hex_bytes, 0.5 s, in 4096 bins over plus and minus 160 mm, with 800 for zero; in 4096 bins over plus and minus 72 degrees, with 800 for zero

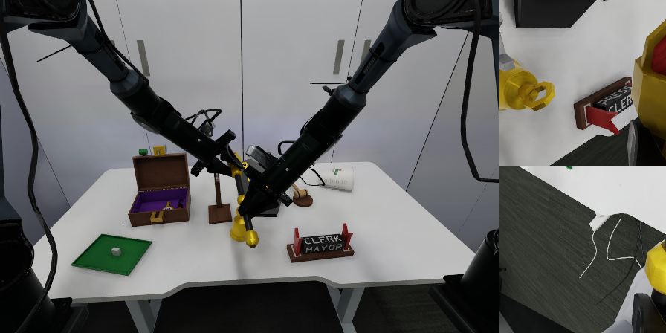R -6 319 384, -68 69 -25, 62 73 29, 14. L -39 289 511, 71 68 16, 69 -72 -1, 24. Camera 505, 0 48 88, 100 0 0

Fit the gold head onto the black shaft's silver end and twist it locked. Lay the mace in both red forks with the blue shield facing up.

7FB80D8029917F77A0FFF7FA7E680366980B835FFF
